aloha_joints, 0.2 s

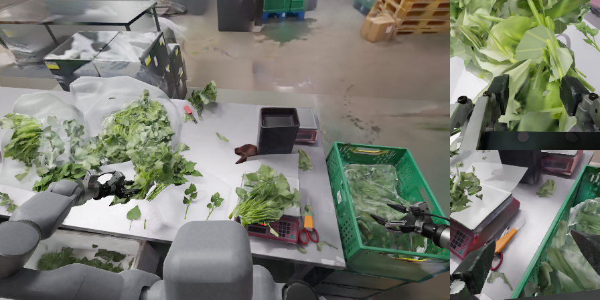R joints -152 36 140 89 55 -30 -78, 301 -580 290, 72 39 -58, 48 -88 0, 88. L joints 64 53 4 -102 -108 -15 51, 444 383 214, 53 -54 -66, -71 -70 0, 49. Camera -87 -42 1065, 66 4 -75, 2 -100 -3
[1.125, 0.920, 0.064, -1.786, -1.881, -0.262, 0.895, 0.56, -2.646, 0.620, 2.438, 1.556, 0.953, -0.524, -1.363, 1.00]

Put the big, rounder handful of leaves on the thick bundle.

[1.114, 0.947, 0.039, -1.841, -1.891, -0.253, 0.866, 0.07, -2.646, 0.620, 2.438, 1.556, 0.953, -0.524, -1.363, 1.00]
